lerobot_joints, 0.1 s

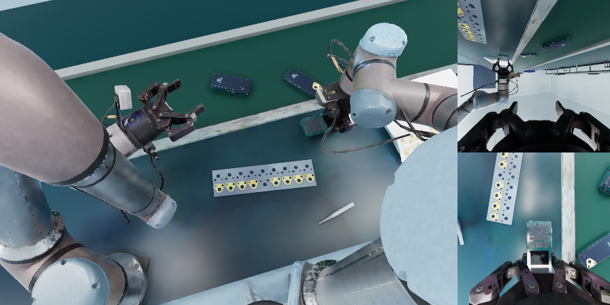R joints 80 -79 121 -132 -89 61, 490 -252 55, 0 0 -100, 94 34 0, 58. L joints 62 -61 151 -270 -108 1, 431 133 244, 69 -72 0, 72 69 0, 88. Camera 74 -1 748, 39 6 -92, 8 -100 -3
{"right_j1.pos": 80.2, "right_j2.pos": -78.6, "right_j3.pos": 120.7, "right_j4.pos": -132.1, "right_j5.pos": -89.3, "right_j6.pos": 60.8, "right_grip.pos": 66, "left_j1.pos": 61.6, "left_j2.pos": -60.5, "left_j3.pos": 150.8, "left_j4.pos": -269.8, "left_j5.pos": -107.6, "left_j6.pos": 0.8, "left_grip.pos": 100}

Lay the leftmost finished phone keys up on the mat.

{"right_j1.pos": 80.1, "right_j2.pos": -77.4, "right_j3.pos": 121.3, "right_j4.pos": -133.7, "right_j5.pos": -89.3, "right_j6.pos": 60.8, "right_grip.pos": 25, "left_j1.pos": 60.9, "left_j2.pos": -60.5, "left_j3.pos": 149.7, "left_j4.pos": -268.6, "left_j5.pos": -107.0, "left_j6.pos": 0.8, "left_grip.pos": 100}
